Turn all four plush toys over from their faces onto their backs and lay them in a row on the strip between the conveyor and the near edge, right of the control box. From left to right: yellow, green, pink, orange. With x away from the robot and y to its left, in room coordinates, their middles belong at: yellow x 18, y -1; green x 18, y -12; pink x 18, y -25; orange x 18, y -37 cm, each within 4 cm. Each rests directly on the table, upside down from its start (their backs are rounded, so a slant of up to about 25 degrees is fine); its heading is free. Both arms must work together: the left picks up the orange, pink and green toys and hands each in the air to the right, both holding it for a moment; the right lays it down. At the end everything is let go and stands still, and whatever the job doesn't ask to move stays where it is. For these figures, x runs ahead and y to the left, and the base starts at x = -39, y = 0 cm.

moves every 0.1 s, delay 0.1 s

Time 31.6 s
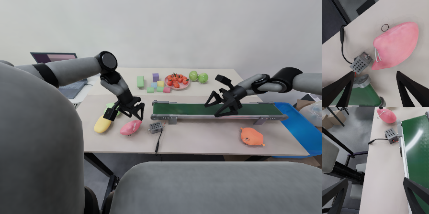C546 R551589331419552473493538592089e615521267 L474603331531593482417536543068e421530281

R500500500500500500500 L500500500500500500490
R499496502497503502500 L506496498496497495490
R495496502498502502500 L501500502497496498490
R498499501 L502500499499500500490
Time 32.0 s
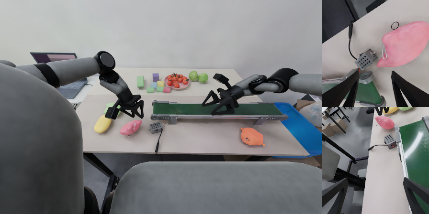C546 R549589332417549473494540592089e615522268 L475603331535592480417540539050e422531282

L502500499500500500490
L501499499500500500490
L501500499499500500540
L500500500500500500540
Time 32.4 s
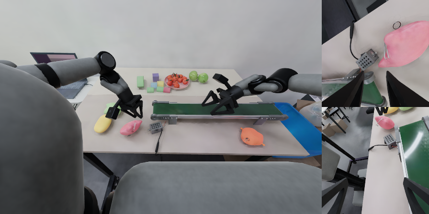C546 R549589332417550473494540592089e615522268 L475602331535591479418541539043e422531282

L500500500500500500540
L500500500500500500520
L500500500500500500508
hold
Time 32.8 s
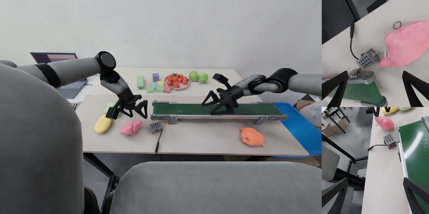C546 R549589332417550474495540592089e615522268 L475602331535591479418541539089e422531282

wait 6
L498501499501501502495
L496501499502501504495
L492501498505503507490
L489501498507504509490
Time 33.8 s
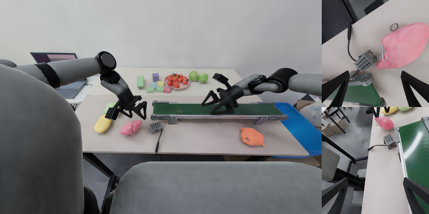C546 R549589332417550474495540592089e615522268 L474603330531593480417537541083e422530281

L487502499509505510490
L483503500509505512490e501480491
L484502499509505512490e502478492
L485498502510505511490
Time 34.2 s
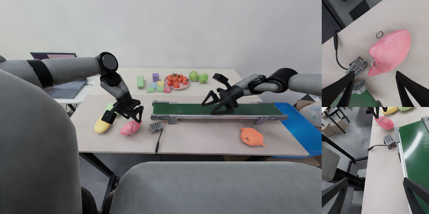C546 R549589332417550474495540592089e615522268 L469605328516598487416520550065e421525279

L487499504510504510490
L486505499508504510490
L491510496505503507490
L497511497504502504490
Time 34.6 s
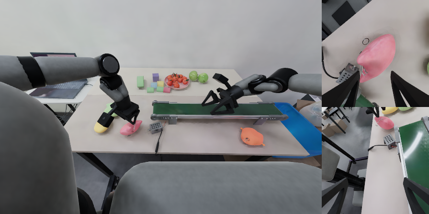C546 R549589332417550474495540592089e615522268 L465606328503600498417504556048e421521276

L500513495502501502490
L503514491501500501490e501498499
L505514488500500501490e501497498
L506509488501501501490
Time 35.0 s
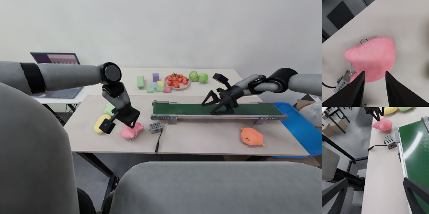C546 R549589332417550474495540592089e615522268 L464612324500600499417500556031e421521275

L511505491502501499490
L510508485500500499490
L506510485500499500490
L507509486500500500492
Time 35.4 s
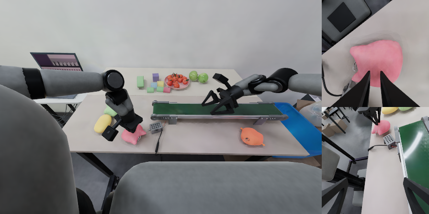C546 R549589332417550474495540592089e615522268 L468615320499600501418499557014e421521274

L506508489500500500495
L504506492500500500495
L502499495
L501492497
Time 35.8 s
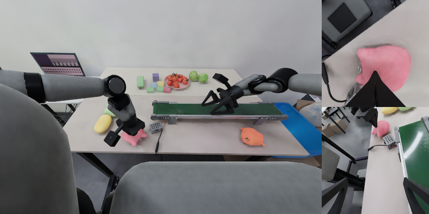C546 R549589332417550474495540592089e615522268 L470617317499600502418498557000e421521273

L502485500502500504540
L502479504506500508540
L506480505509501512540
L508483506511501514540
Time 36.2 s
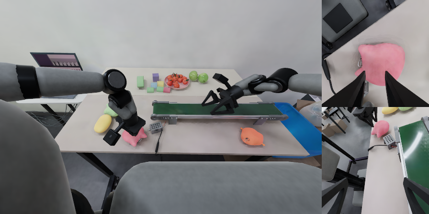C546 R549589332417550474495540592089e615522268 L470612317491599506417489555038e422517273

L508488506509502511540
L506491505506502507530
L503496502503500503514
L503499500
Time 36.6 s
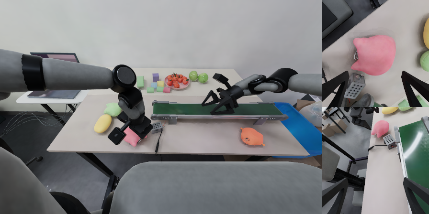C546 R549589332417550474495540592089e615522268 L472608319477596516421472554088e425513275

hold
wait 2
L500501501499502499495
L498501502498503498495
L495503504496505495490
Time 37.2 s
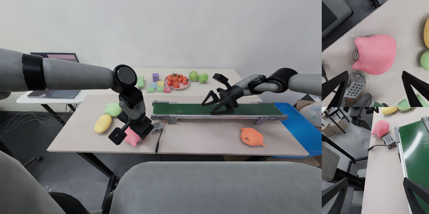C546 R549589332417550474495540592089e615522268 L472607318478596516421472555086e425514275

L492505507494506493490
L487508507493506493490
L487508506492506492490
L488509504492506492490
